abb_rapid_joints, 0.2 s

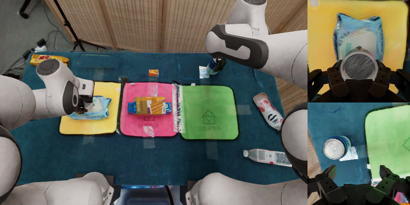R joints -37 17 36 -119 -13 132 58, 579 -272 174, 0 0 -100, -99 11 0, 84. L joints 7 -1 5 -160 1 158 53, 374 328 79, 0 0 -100, -100 -5 0, 59. Camera 103 -10 880, 34 2 -94, 6 -100 0
T_ROB_R: MoveAbsJ [-37.4,16.7,36.3,-119.3,-13.3,132.2,58.4], vmax, fine, tool0;
T_ROB_R: g_MoveTo 84.4;
T_ROB_L: MoveAbsJ [6.9,-0.9,5.0,-159.5,0.6,158.4,53.2], vmax, fine, tool0;
T_ROB_L: g_MoveTo 59.2;

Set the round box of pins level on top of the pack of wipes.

T_ROB_R: MoveAbsJ [-36.2,21.3,34.8,-115.5,-16.2,132.2,56.3], vmax, fine, tool0;
T_ROB_R: g_MoveTo 84.5;
T_ROB_L: g_MoveTo 85.0;
